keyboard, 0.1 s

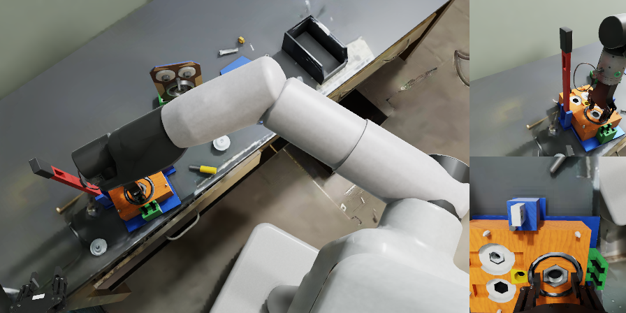R -240 889 214, 0 100 0, 50 0 -86, 41. L -358 735 5, -16 50 85, 98 0 19, 38. Camera 965, 0 95 32, 100 0 0

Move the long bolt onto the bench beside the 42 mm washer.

R> r11 w2 x1 L> x1
